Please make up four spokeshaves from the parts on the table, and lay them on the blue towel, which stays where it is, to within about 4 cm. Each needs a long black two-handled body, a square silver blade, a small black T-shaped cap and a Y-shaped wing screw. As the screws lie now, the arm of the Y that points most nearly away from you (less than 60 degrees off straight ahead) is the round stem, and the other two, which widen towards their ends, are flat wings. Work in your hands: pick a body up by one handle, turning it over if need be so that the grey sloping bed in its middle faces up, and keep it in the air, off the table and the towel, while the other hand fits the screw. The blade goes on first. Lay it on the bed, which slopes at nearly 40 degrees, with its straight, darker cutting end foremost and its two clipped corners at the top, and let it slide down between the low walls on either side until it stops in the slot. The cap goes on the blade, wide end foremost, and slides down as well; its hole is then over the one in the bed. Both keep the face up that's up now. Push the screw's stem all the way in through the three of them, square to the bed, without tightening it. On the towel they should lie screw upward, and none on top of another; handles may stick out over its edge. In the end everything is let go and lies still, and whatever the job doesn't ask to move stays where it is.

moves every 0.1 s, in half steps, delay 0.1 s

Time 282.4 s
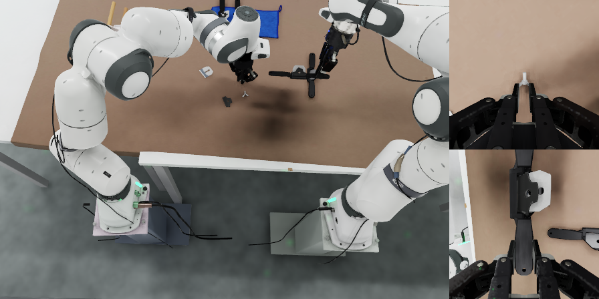C568 R587745417477589461509542590024e626643333 L523780434500600500574500432016e441658366

hold
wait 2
L499502498500500500520
L500500500500500500520
L500500500500500500519
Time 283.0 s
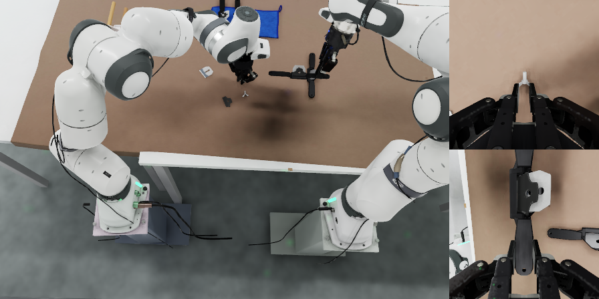C568 R587745417477589461509542590024e626643333 L522780434500600500574500432029e441658366

L500500500500500500506
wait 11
L501502502
L501506502
L503508501
L503510501
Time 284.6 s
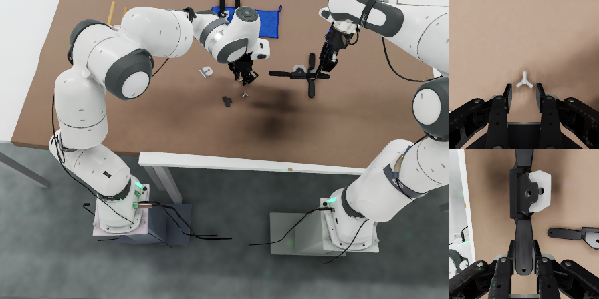C568 R587745417478589461510542590024e626643333 L522780433500600500574500432036e441658366

L504508503
L504506503
L505504504
L505502504
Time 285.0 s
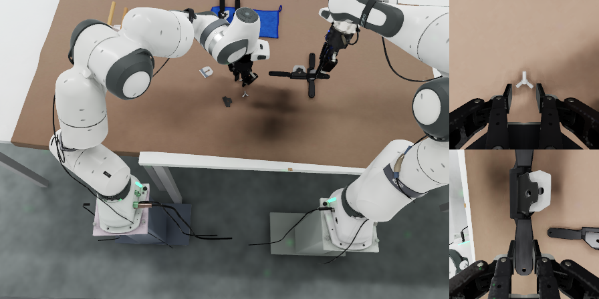C568 R587745417478589461510542590024e626643333 L522781433499600499574500432036e441659367

L505502504
L505502504
L505502504
L505502504
L505500504
L505500504
hold
L501500502502498499464
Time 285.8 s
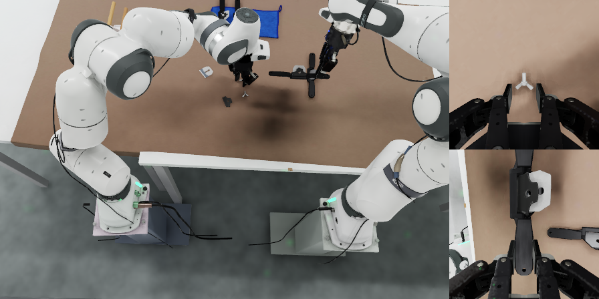C568 R587745417478589461510542590024e626643333 L523782433500600500574500432036e442659367

L501500502500498500464
L500500500500498500465
L500500500500500500477
L500500500500500500477
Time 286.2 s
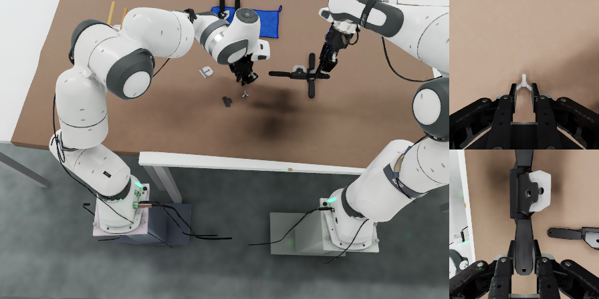C568 R587745417478589461510542590024e626643333 L523782434500600500574500432023e442659367

L500500500500500500477
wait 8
L500478500
L500456500
L499426498485490501490
L494402492469482500490
L494388488457476499490
L496386488451474496490
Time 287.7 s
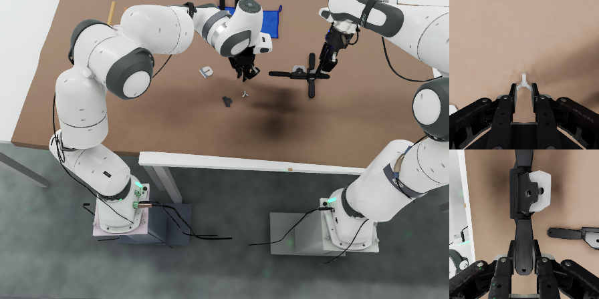C568 R587745417478589461510542590024e626643333 L523774435499600494577497437023e441659367

L505394484448474495490
L517404480444474492490
L532418479444472492490
L542426481444472491490
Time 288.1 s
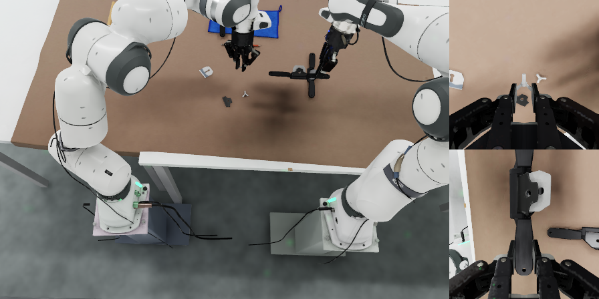C568 R587745417478589461510542590024e626643333 L521757433501595469587484453023e440661371

L552432483444472491490
L558432482444472491490
L562430480443472489490
L566430480443474489490
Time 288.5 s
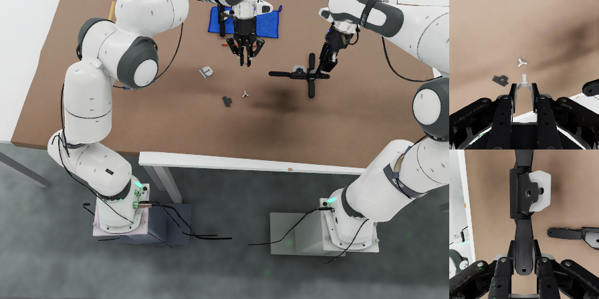C568 R587745417478589461510542590024e626643333 L527749431508585448593475473023e443668379

L566430480442474487490
L569430481444474486490
L569430481444472486490
L569430481444472486490
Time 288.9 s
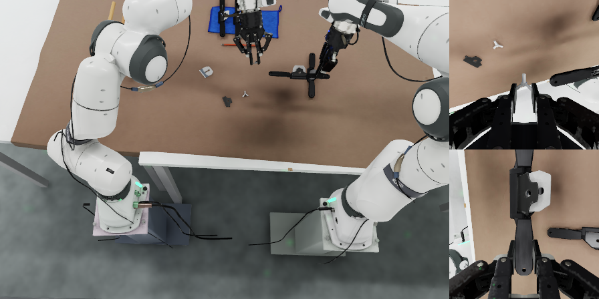C568 R587745417478589461510542590024e626643333 L536743428518570431595470495023e446678387

L567426482444472486490
L564422481445474485490
L564418481445474485490
L562414482445474485490
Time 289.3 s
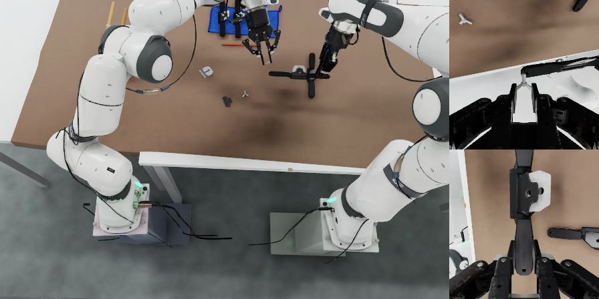C568 R587745417478589461510542590024e626643333 L546738424531552420594471517023e447686392

L565412482444472483490
L566412484444472483490
L573418485445470485490
L580426481445468485490
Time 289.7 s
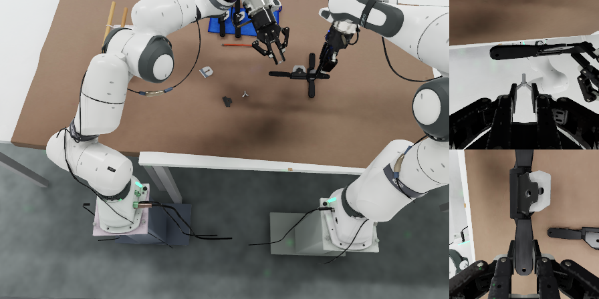C568 R587745417478589461510542590024e626643333 L556731421543531415590477537023e447689394

L577454483454474485490
L564474485466480486490
L550484492475486486490
L536488500482490487490
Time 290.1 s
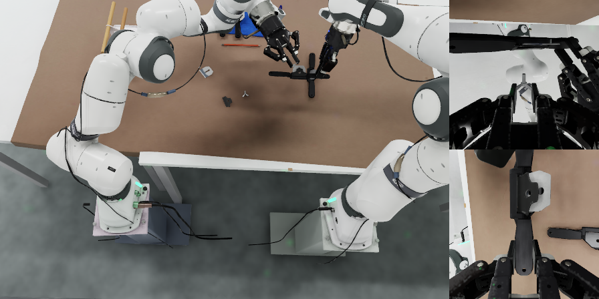C568 R587745417478589461510542590024e626643333 L566732417551517416586483549023e448692394

L525488505486492487490
L521484510491494487490
L517478511493494486490
L518472513493494486490
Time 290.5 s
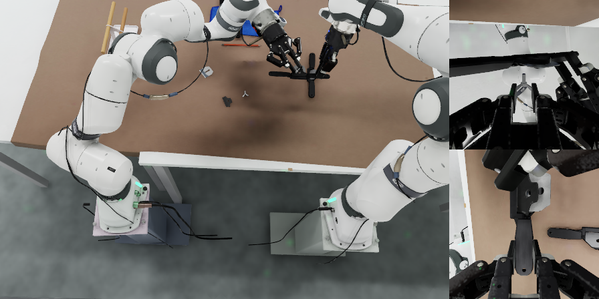C568 R587745417478589461510542590024e626643333 L568737416552515416585486550023e450694395

L516472514495494485490
L516472514495494485490
L516474514495494485490
L516472514496494484490
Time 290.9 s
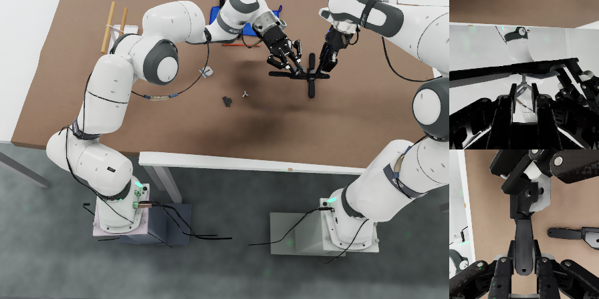C568 R587745417478589461510542590024e626643333 L569739416552515416585487551023e450696395

L516468514496494484490
L514466515496494484490
L514464515496494484490
L513464516496494484490
L513464516496494484490
L513464516496494484490
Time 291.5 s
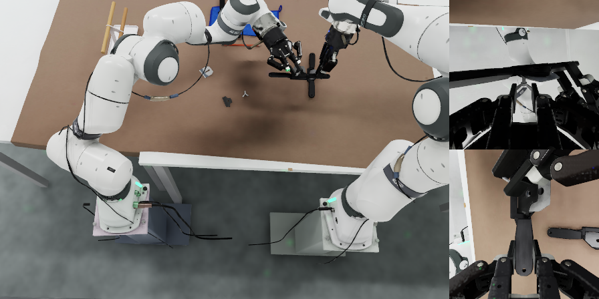C568 R587745417478589461510542590024e626643333 L570740416553514416585487551023e450696395

L511466512496496484490
L505474511498498487490
L501484506498500492490
L497492504
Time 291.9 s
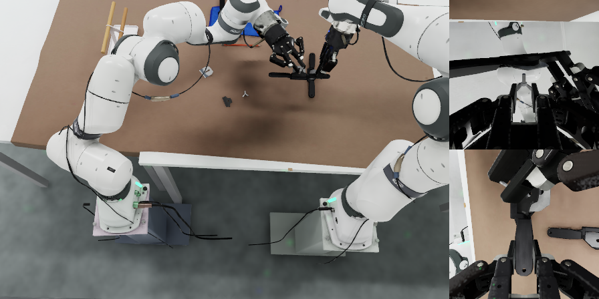C568 R587745417478589461510542590024e626643333 L572736418555510417583482553023e450697395

L495496503
L495498498
L495498498
L495498496
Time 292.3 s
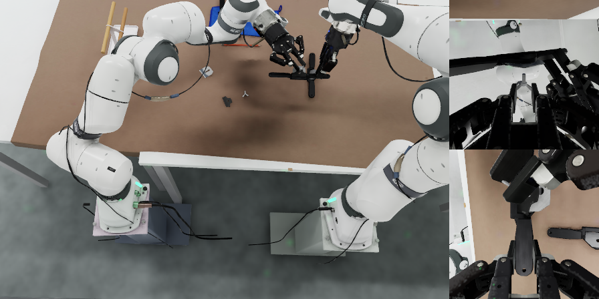C568 R587745417478589461510542590024e626643333 L571736418556509417582481553023e450698396

L495498496
L496498497
hold
hold
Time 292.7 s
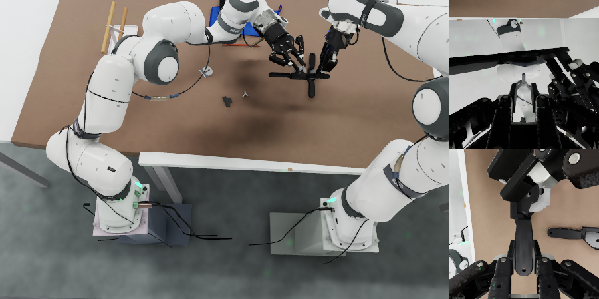C568 R587745417478589461510542590024e626643333 L571735418555509417583481553023e450698396

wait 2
L500504500500498500490
L499508498501498497490
L499510498
L499512498502496495490
L499516498
L502516499
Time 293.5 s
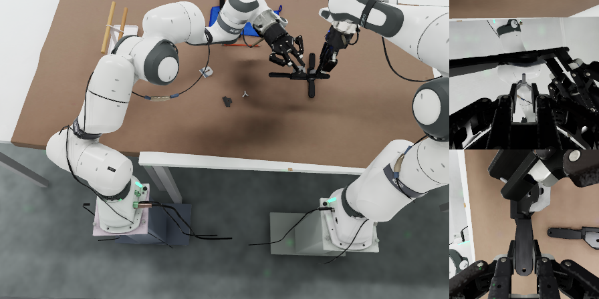C568 R587745417478589461510542590024e626643333 L571736418555508417583479552023e450698396

L503518501
L505518502
L507514501
L507512501
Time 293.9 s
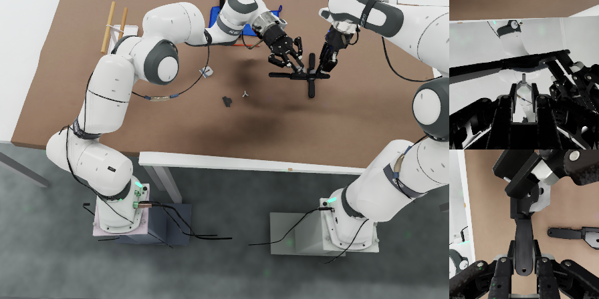C568 R587745417478589461510542590024e626643333 L570737418555508417582479553023e450698396

L507508501
L507508501
L507506501
L504506500
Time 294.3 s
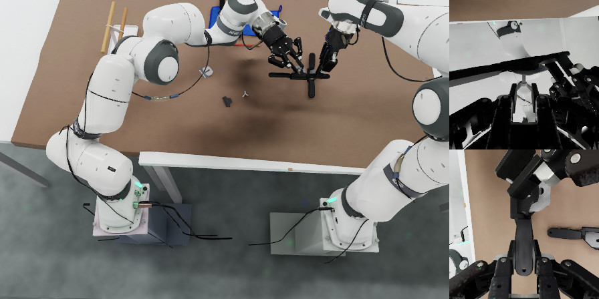C568 R587745417478589461510542590024e626643333 L571738418556508417582479553023e450698396

L504504498
hold
hold
hold
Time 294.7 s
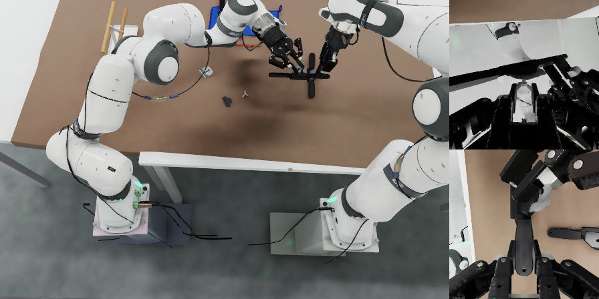C568 R587745417478589461510542590024e626643333 L571739418556508418581479554023e450698396

L499496498
L499496498
L499496498
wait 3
L499502498
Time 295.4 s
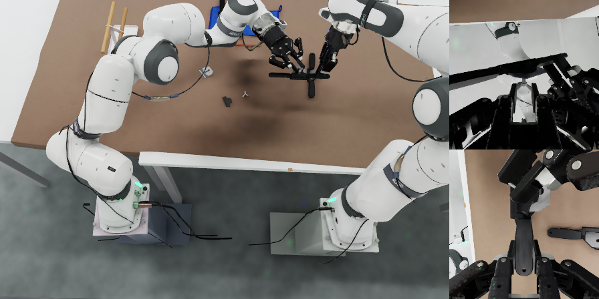C568 R587745417478589461510542590024e626643333 L571738418556508418581478554023e450698396

L499506498
L498508501
L499508503
L499508503
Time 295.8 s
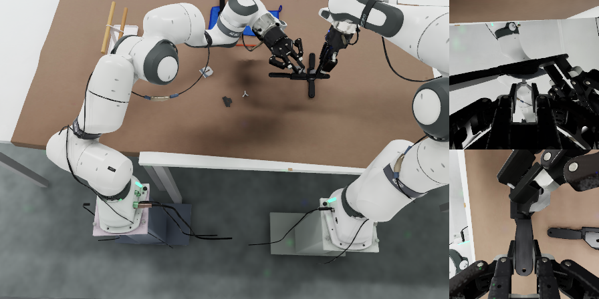C568 R587745417478589461510542590024e626643333 L571739418557508418581479554023e450698396

L500510504
L500510504
L500508504
L497508504
L497508504
L499508503
L499506503
L499506503
L499506503
L501506502
L501506502
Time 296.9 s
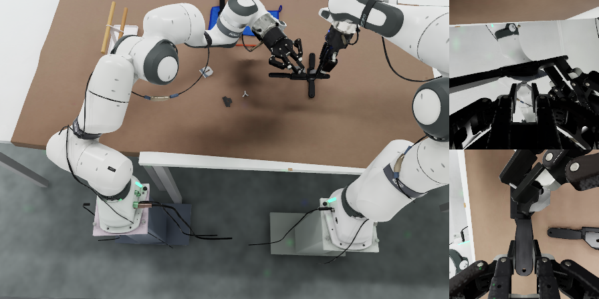C568 R587745417478589461510542590024e626643333 L571740418557508418581479554023e450698396

hold
hold
L503496501
L502494499
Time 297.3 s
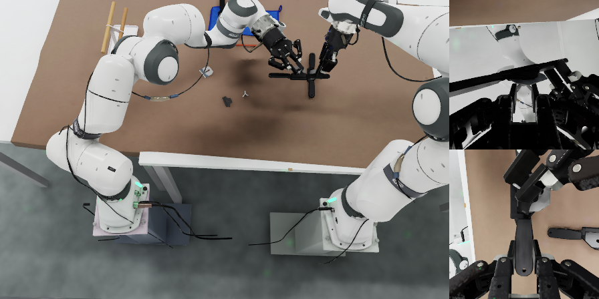C568 R587745417478589461510542590024e626643333 L571741418557508418581479554023e450698396

L502496499
L502496499
L501498497
hold
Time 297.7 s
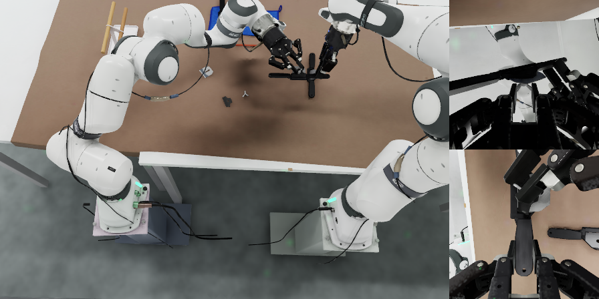C568 R587745417478589461510542590024e626643333 L571740419557508418581478554023e450698396

hold
hold
hold
L496500500
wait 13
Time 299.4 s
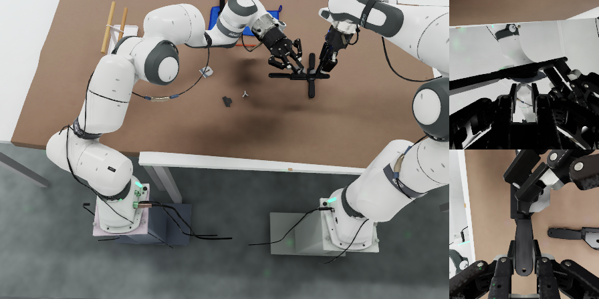C568 R587745417478589461510542590024e626643333 L571741418556508418582479554023e450699397

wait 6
L500500500
L500504500
L501506502
L501506502
L501508502
L502508504
L502506504
L502506504
L502506504
L502506504
L502506504
L502506504
L502506504
L502506504
L502504504
L502502504
L502502504
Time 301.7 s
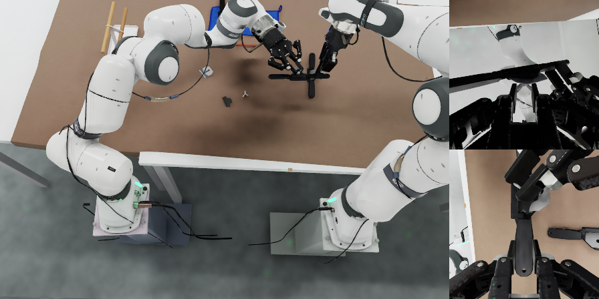C568 R587745418477589461510542590024e626643333 L571741418556508418582479554023e450699397

L502500504
hold
hold
hold
hold
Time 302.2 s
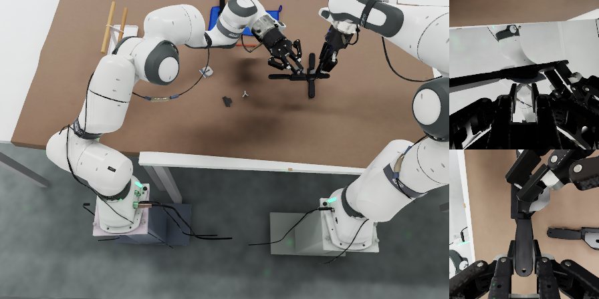C568 R587745417477589461510542590024e626643333 L571741419556508418582479554023e450700397

L502500499
hold
hold
hold
hold
hold
L502498499
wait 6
L502502499
hold
L502504499
L503506501
L503508501
L504510503
L502508504
L502506504
L501504502
hold
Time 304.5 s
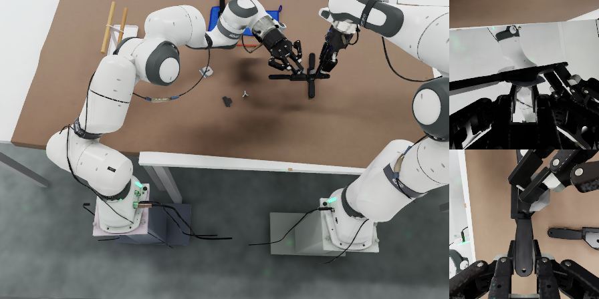C568 R587745417477589461510542590024e626643333 L571742419556508418582479554023e450700397

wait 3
L502502499
L502504499
L502504499
L502506499
L502506499
hold
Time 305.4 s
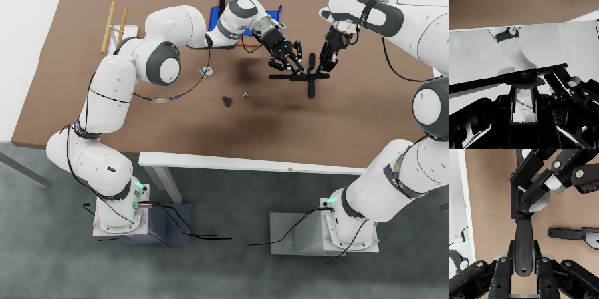C568 R587745417477589461510542590024e626643333 L571743419557508418581478554023e451701397

hold
hold
hold
L500502500
hold
hold
L500504500
L500504500
L500504500
L500504500
L500504500
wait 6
L498500501500500500514
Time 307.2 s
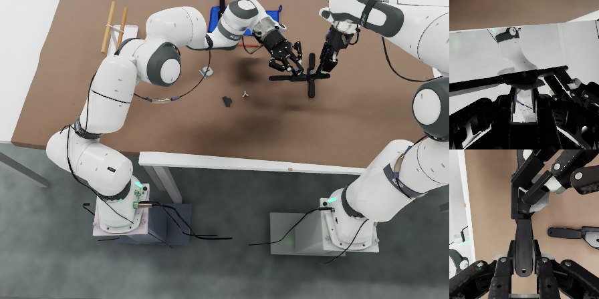C568 R587745417478589461510542590024e626643333 L572744419556508418581478554023e451701397

L498500501500500500513
L498500501500500500513
L498498501498500501507
L500494500
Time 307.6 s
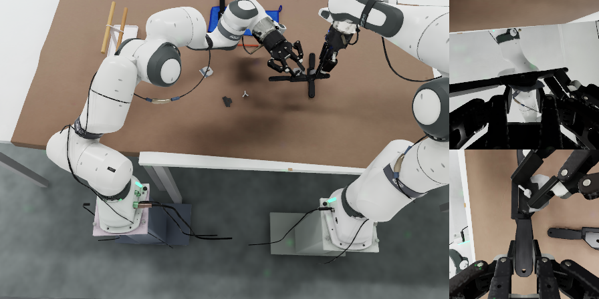C568 R587745417478589461510542590024e626643333 L572744419556508418582479554036e451702397

L500494500
L500496500
L500496500
L500496500
L500496500
L500496500
L491478505
L482460509
L462438526505502497524
L444420540514502497524
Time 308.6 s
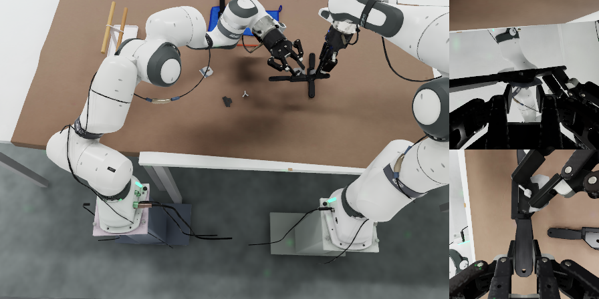C568 R587745417478589461510542590024e626643333 L571743420556508418582479554036e450701397

L423430548525504496523
L409450546532506497510
L420470532530506498500
L418496524534506496500
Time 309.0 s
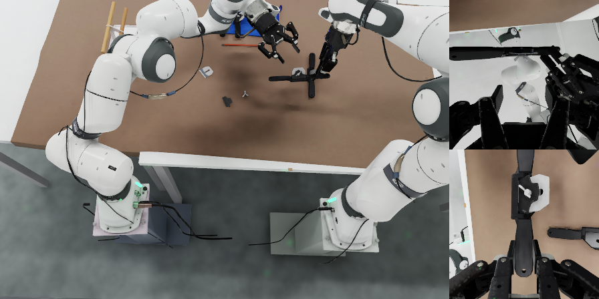C568 R587745417478589461510542590024e626643333 L561734430556517419582471550060e446697398

L416514516538508494500
L417522509535508493500
L409526506538508494500
L402530505539508493500
